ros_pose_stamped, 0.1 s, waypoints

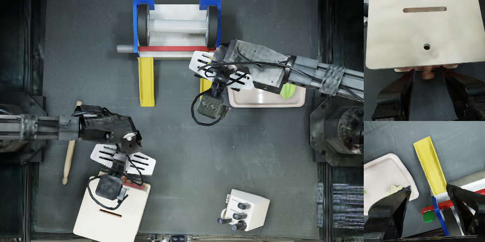R 136 -98 97, -3 3 -100, 34 94 2, 58. L -131 145 62, -61 18 -77, 27 96 1, 42. Camera -1 1 854, 3 -1 -100, 1 -100 1
right_pose: {position: {x: 0.1357, y: -0.0980, z: 0.0971}, orientation: {x: -0.174, y: -0.984, z: -0.014, w: 0.017}}
right_gripper: {position: 0.0579}
left_pose: {position: {x: -0.1311, y: 0.1447, z: 0.0621}, orientation: {x: -0.127, y: -0.932, z: -0.050, w: 0.336}}
left_gripper: {position: 0.0416}

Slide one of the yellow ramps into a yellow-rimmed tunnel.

right_pose: {position: {x: 0.1307, y: -0.0896, z: 0.0890}, orientation: {x: -0.104, y: -0.994, z: -0.008, w: 0.013}}
right_gripper: {position: 0.0576}
left_pose: {position: {x: -0.1305, y: 0.1447, z: 0.0620}, orientation: {x: -0.125, y: -0.933, z: -0.044, w: 0.335}}
left_gripper: {position: 0.0423}
